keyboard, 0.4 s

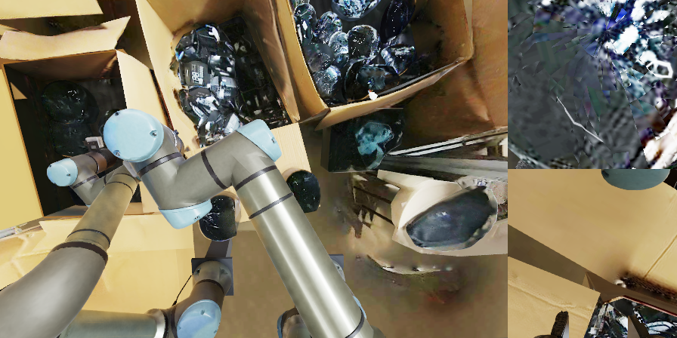R -217 599 -28, -16 98 -12, -58 0 81, 45. L -562 906 -38, 2 98 19, 100 -3 9, 88. Camera 1089, 1 99 -13, 100 -1 0

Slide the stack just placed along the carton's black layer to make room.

R> d2 r1 x1 L> a1 w3
